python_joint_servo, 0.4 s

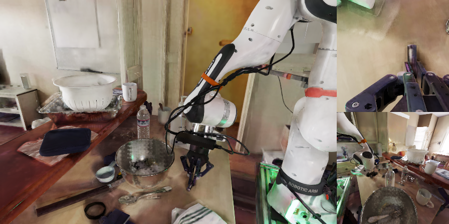R joints -1 -1 5 -162 60 150 47, 336 82 16, 0 44 -90, 99 -13 -6, 14. Camera 211 644 528, 35 -86 -38, -92 -39 3
arm.servo_j([-0.010, -0.012, 0.093, -2.825, 1.041, 2.619, 0.828])
arm.gripper.move(0.014)

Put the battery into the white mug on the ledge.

arm.servo_j([-0.033, -0.179, 0.092, -2.866, 0.878, 2.535, 0.965])
arm.gripper.move(0.000)
